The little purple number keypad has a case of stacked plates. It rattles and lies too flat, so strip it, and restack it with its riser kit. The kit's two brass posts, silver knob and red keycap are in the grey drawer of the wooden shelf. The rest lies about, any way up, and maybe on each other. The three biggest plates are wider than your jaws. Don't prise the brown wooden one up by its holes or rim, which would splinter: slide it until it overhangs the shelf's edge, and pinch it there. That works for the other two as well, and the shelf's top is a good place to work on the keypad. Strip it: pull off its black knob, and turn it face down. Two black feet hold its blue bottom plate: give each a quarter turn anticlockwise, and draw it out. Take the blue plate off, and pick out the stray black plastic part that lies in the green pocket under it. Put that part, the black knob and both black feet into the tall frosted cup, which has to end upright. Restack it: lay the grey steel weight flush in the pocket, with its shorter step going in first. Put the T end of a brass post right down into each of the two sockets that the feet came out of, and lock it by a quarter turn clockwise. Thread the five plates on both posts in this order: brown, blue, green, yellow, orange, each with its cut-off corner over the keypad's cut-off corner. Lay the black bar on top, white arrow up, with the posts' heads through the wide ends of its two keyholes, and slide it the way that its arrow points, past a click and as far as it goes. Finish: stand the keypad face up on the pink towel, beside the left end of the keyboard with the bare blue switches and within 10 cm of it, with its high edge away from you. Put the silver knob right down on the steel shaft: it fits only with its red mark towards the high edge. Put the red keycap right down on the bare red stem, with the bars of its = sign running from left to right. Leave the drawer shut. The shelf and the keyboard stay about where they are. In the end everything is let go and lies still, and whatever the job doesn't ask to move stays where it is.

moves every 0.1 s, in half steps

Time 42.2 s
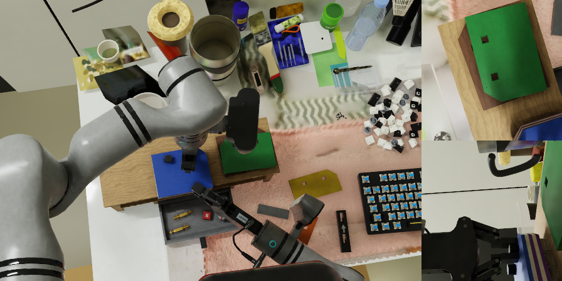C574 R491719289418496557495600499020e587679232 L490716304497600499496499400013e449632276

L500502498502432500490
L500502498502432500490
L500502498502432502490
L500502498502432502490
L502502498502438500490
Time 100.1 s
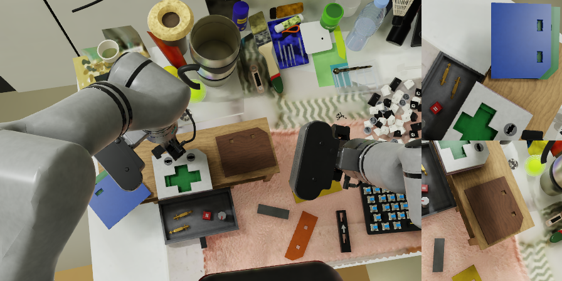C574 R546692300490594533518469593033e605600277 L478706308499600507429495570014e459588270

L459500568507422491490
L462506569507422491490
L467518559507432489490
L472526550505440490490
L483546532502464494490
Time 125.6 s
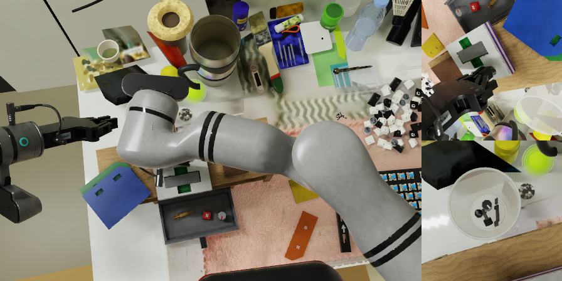C574 R478715300497600508599504489005e530622279 L456694314566564539425554538015e396611239

R498500500498562504496
R498500500498570504496
R498500500498574504496
R500500500498576506496
R500500500498574506496
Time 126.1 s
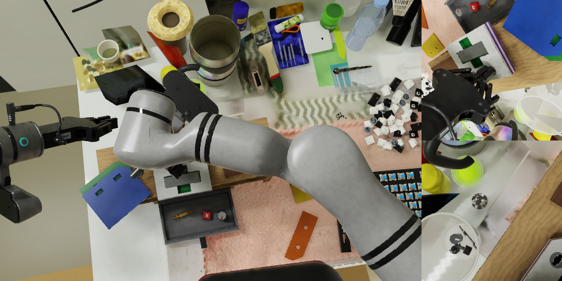C574 R477715300497600508569508428005e529622278 L456694314566564539425554538015e396611239

R500500500498570504496
R500500502498564504496
R500500500500556502496
R500500500500542502496
R500500500500528502496
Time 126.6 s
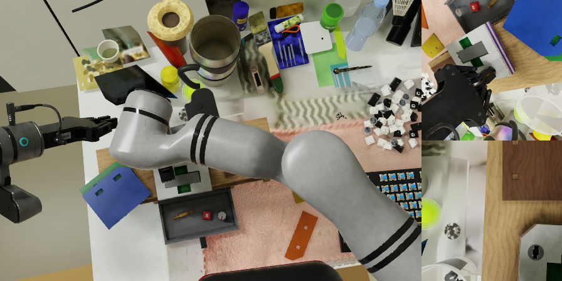C574 R477715300498600509524509403005e527622277 L456694314566564539425554538015e396611239

R500500500498520502496
R502500500498516500496
R502500500500510500496
hold
hold
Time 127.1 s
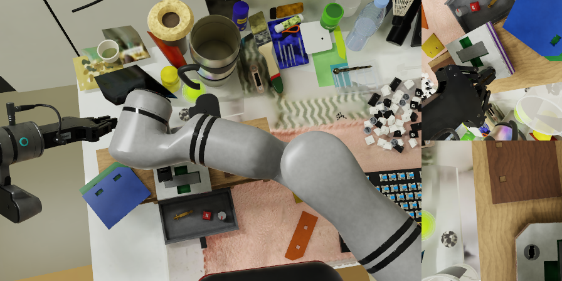C574 R477715301498600509515509402005e527622277 L456694314566564539425554538015e396611238

hold
hold
R500500500500500500514 L503504482502502502495
R500500500500500500512 L505510463506506505495
R500484500500500500509 L509522437513512511500
R500466500 L514530421517516515500e478518434
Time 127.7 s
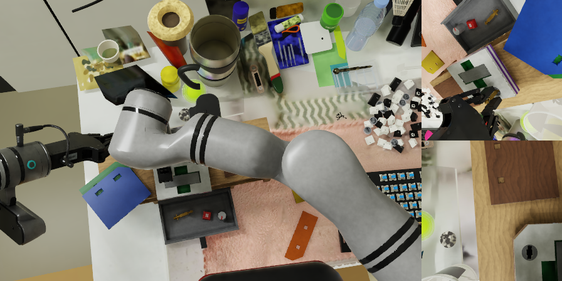C574 R477713300498600509515509402015e529621278 L459697304565565539425546548011e394611233

R506456502498506506500 L523542408519520516500e478528428
R510456499499514514500 L524550404526524520500
R524464502496528528500 L534552405526526522500
R536470503495538541500 L539552413528528524500
R550476504488546549500 L550558422532534525500
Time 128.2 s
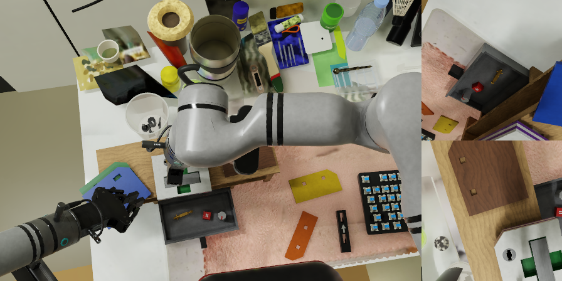C574 R482705297477597506490504401015e553616288 L468711280562568539435516575011e391618221

R552476504484550555500 L558562427532536527500
R555478506479552556500 L566560448534538527500
R554480502474548554500 L572554468536540525500
R556486499466546553500 L562540495528532520500
R556490497462544553500 L553528508519522512500e542538591
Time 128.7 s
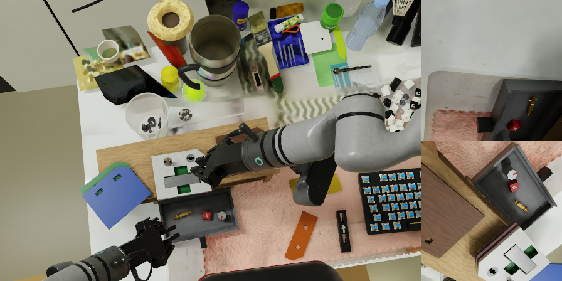C574 R492700295438578503459471414015e595625286 L482725269558571539460483590011e395630234

R558494497454544552500e631594389 L527514512511512507500
R557498491450540552500e599612367 L512502505504504502500
R555502489442536553500 L500500504
R553504484438530553500
R547500484438524553500
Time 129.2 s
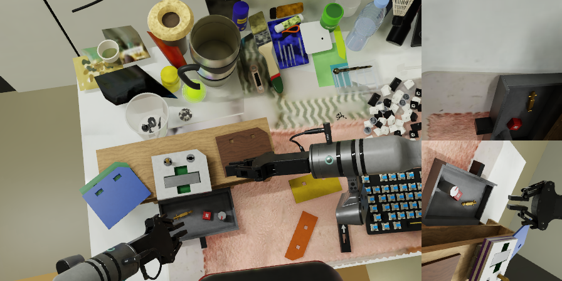C574 R508698293408538501466417456015e615652254 L485726271558571540465477591011e399632241

R547502482438516553500
R541500487446510547500
R533502489451506542500
R521500492466502531500e449538512
R514502495476498522500
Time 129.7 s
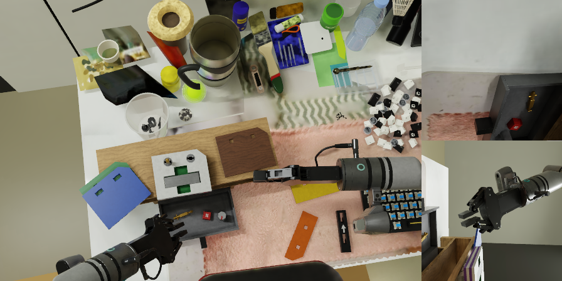C574 R518700290400503499497400497015e606666248 L485726271558571540465477591011e399632241

R506500496489498511500
R498498498
R498496500
hold
hold
L494510502499498510500
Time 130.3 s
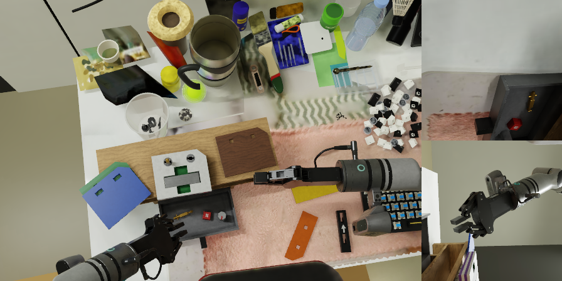C574 R518699289400500498500400499015e604667250 L484727270556572540465477591011e400633243

L490522505497496518500
L493538513498492530500
L491552517499488538500
L508550523500492524500
L519544531503498508500e560528541
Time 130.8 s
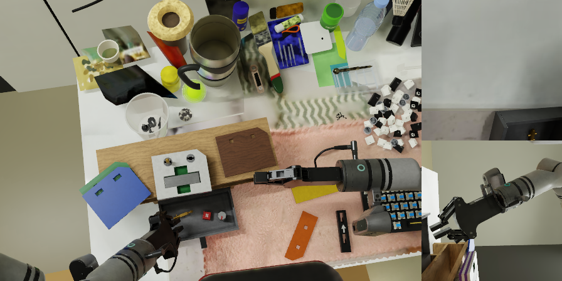C574 R518699289400500498500400499015e604667250 L482738274535583543464470588011e414639259

L517536531500500500500e543504533
L518528523494504498500
L513520515488502497500
L511514511486500497500
L505504508492500499500
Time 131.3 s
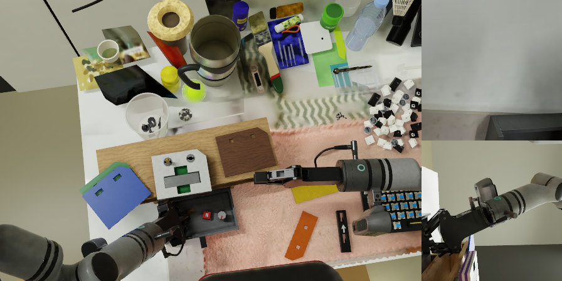C574 R518699289400500498500400499015e604667250 L486744279537586536464477591010e421637265

L498502504e511490511
Le509494507
hold
hold
hold
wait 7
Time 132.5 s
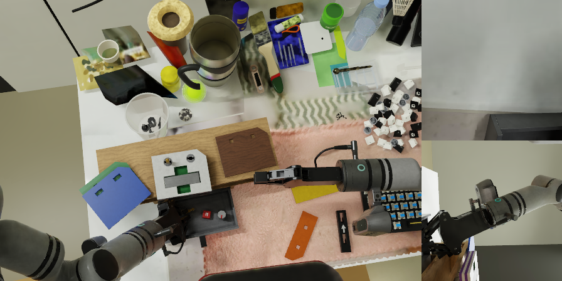C574 R518699289400500498500400499015e604667250 L486744279537586536464478591010e422636266

L498502498500500500490
L498502498500500500490
hold
hold
hold
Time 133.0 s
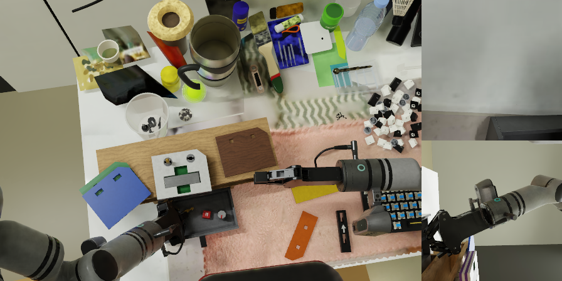C574 R518699289400500498500400499015e604667250 L485744279537586536464478591000e422636266

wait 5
L498490498510500503500
L494478495518500505500
L492470479512500501500
L488466473
L485462469500504494500e477472494
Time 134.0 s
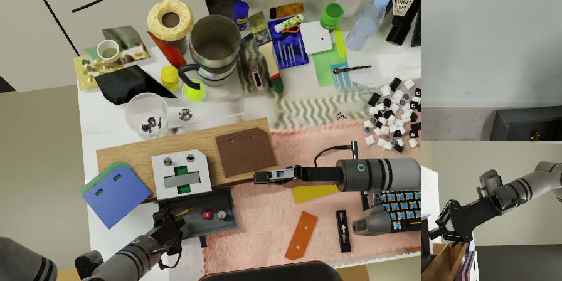C574 R518699289400500498500400499015e604667250 L484738274537583542465471589000e418637262

L487460467499508488500e463460485
L515456459500526472500
L540454447498540456500
L532458423497548462500
L524460404498552470500
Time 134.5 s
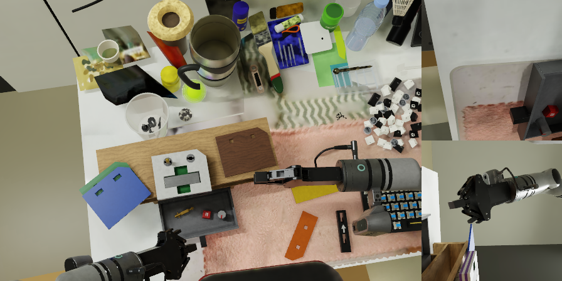C574 R518699289400500498500400499015e604667250 L491726260569568524483483597000e403629250

L515470386494554478500
L513470370497564482500e541466565
L502474357497572488500e555468578
L494482378498566494500
L473502394498560504500
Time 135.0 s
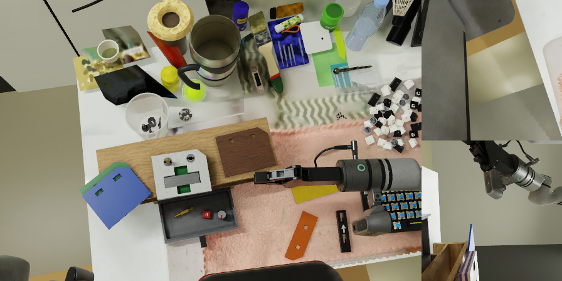C574 R518699289400500498500400499015e604667250 L491722228577562482531489594000e411624260

L459514397501560510500
L437534419508562523500
L425546438513564531500
L423556490523558540500
L428558528530554544500
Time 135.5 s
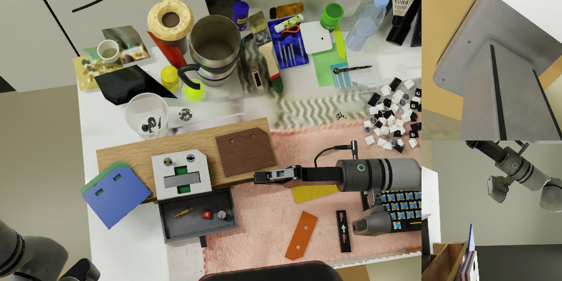C574 R518699289400500498500400499015e604667250 L473734215539582458577497564000e427620271

L450546574537542541500
L470534599541534537500
L493518613541526531500e586478525
L509506614538522525500e608472523
L529494612536520517500
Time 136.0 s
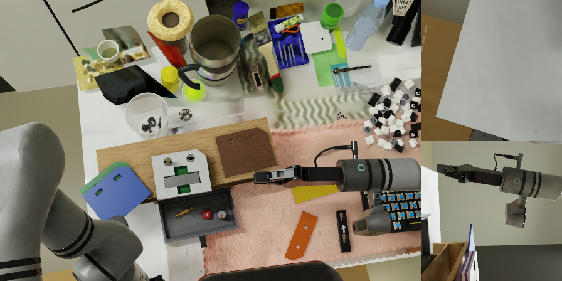C574 R518699289400500498500400499015e604667250 L469740241504599485590504544000e447615276

L537486611535514515500
L547478609533512513500
L553474602531510511500
L558472592529508508500
L559470581527506506500
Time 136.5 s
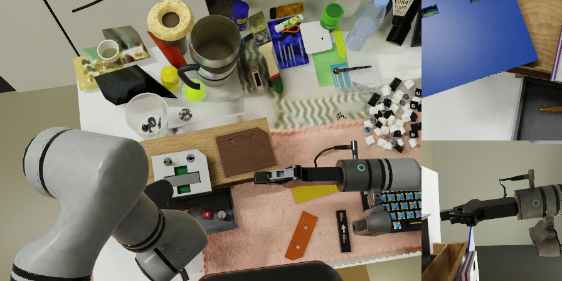C574 R518699289400500498500400499015e604667250 L481734268493599513592501538000e468606275

L547476560518506505500e568470474
L536482541512504503500e552476476
L520490518506502502500
L508496503
hold
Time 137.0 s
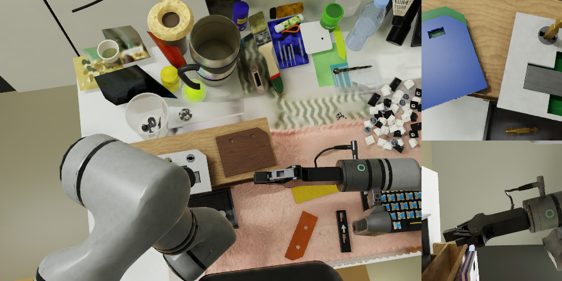C574 R518699289400500498500400499015e604667250 L487731275492597521593500537000e478603271

hold
L499510512508498503514
L494520525515494507508
L491536531517494507505
L487546535517494507500
L486550523508498505500
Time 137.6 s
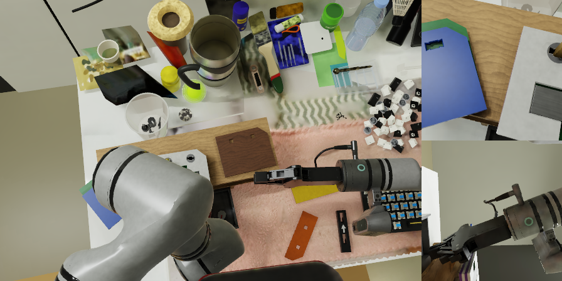C574 R518699289400500498500400499015e604667250 L485738283486593532591499542006e482612271

L491548513
L495536506
L498526502
L502514494
L505506486498498500500
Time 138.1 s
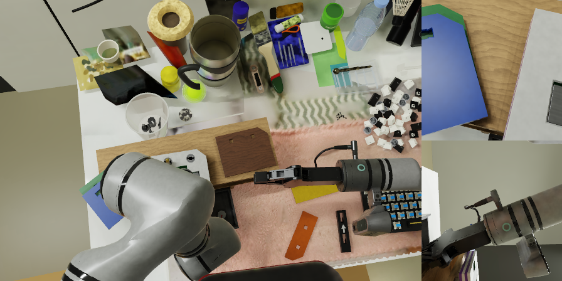C574 R518699289400500498500400499015e604667250 L484745284485593532590500543006e483619271

L508502481498496500500
L508500481500494500500
L509500485
L509500483500496500500e498510500
L505500488e494508502
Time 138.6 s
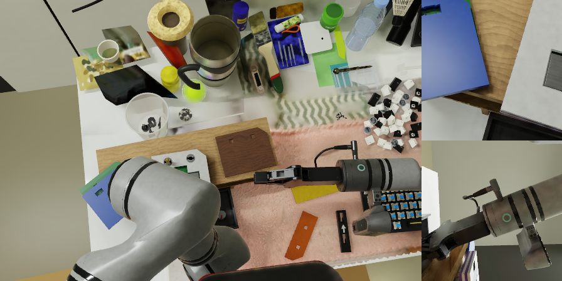C574 R518699289400500498500400499015e604667250 L486745280484593532588499547006e484620270

L500500494
hold
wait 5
L500486500
L500472502
L510456497
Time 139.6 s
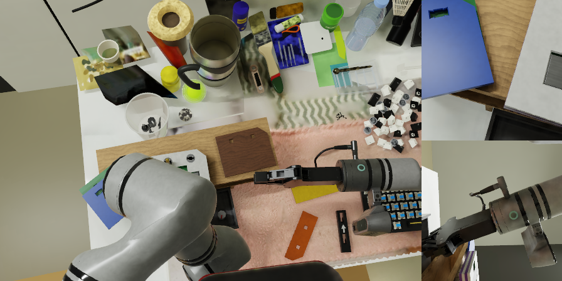C574 R518699289400500498500400499015e604667250 L486741279483594531588500547006e483617271

L517446489500498498500
L546460478497488482500
L568474478496478470500
L588478471490466457500
L598476470488456447500
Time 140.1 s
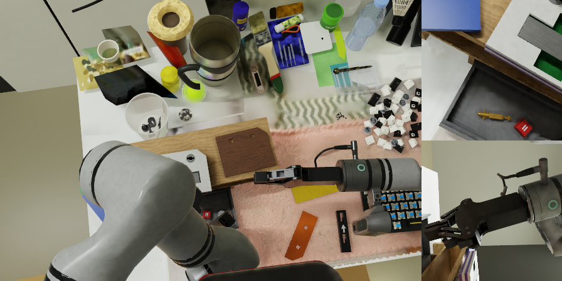C574 R518699289400500498500400499015e604667250 L502733272502597524574482565006e476612273

L585474479487450443500
L569472486485448443500
L538472499486446447500
L519474506486444449500
L489478511486442451500
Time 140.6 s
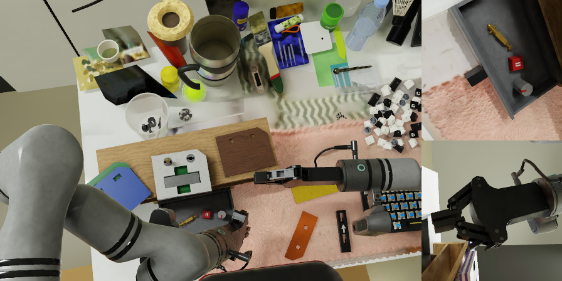C574 R518699289400500498500400499015e604667250 L515725270539589522520468592006e446624275

L469480513486442453500
L429492514486440455500e320572406
L403498512484438457500
L392510505485448469500
L394516501488458475500
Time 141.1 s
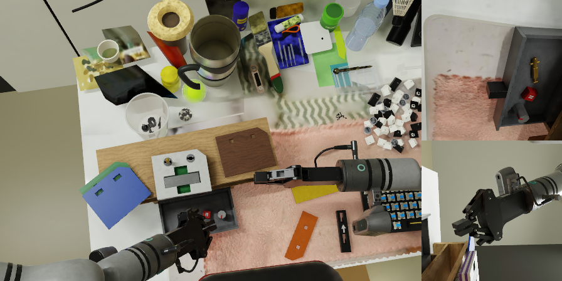C574 R518699289400500498500400499015e604667250 L497723272556574536464483592006e406638250

L418518501491472485500
L436520497494484495500
L472508500498492496500
L486506499
hold
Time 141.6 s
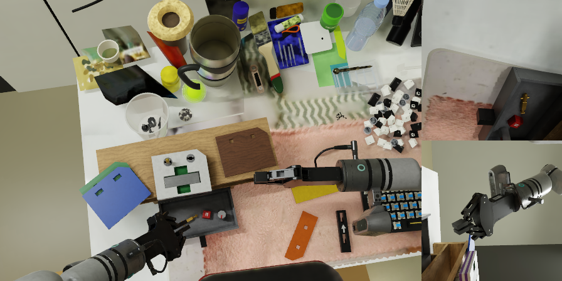C574 R518699289400500498500400499015e604667250 L487726272556573540453488587006e397636235

hold
hold
L498510498492500505500
L496518498485500511500
L492532501476500524500
L492544499466500531500
